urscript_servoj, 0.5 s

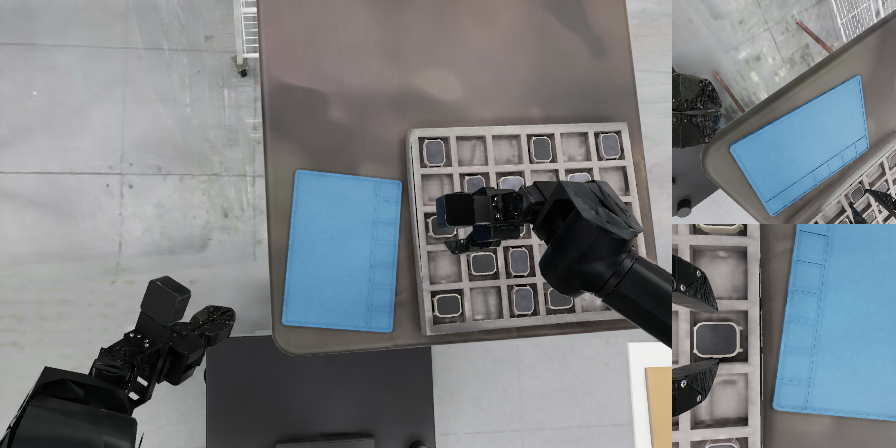R joints -36 -36 69 -83 13 36 54, 389 -153 -115, -1 21 -98, 100 5 0, 48. L joints 29 37 -2 -111 22 44 -32, 246 231 -83, 27 -52 -81, -56 -77 30, 0. Camera 281 190 843, 12 -15 -98, -2 -99 14
servoj([-0.6345, -0.6208, 1.2065, -1.4533, 0.2188, 0.6350, 0.9341]) # right
rq_move(131) # right
servoj([0.5037, 0.6421, -0.0370, -1.9437, 0.3756, 0.7640, -0.5598]) # left
rq_move(255) # left

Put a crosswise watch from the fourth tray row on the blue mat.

servoj([-0.7091, -0.7113, 1.1766, -1.3752, 0.1949, 0.4847, 1.0064]) # right
rq_move(145) # right
servoj([0.5037, 0.6421, -0.0358, -1.9442, 0.3739, 0.7635, -0.5583]) # left
